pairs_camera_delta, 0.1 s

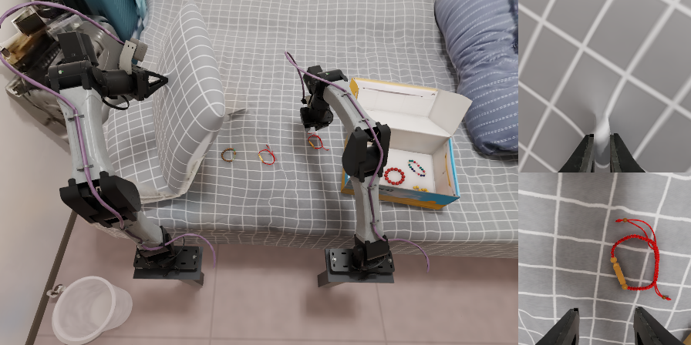R 192 -163 997, -2 40 91, 99 -12 8, 33. L -256 -244 712, 69 -29 66, 71 46 -53, 9. Camera 924, 2 -46 -89

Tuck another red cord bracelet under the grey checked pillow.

R: position x=+2 y=+7 z=+23 rotation rx=+0.1 ry=-1.1 rz=-2.0 grip=+1 | L: position x=+0 y=+0 z=+0 rotation rx=-0.1 ry=+0.0 rz=-0.1 grip=-9
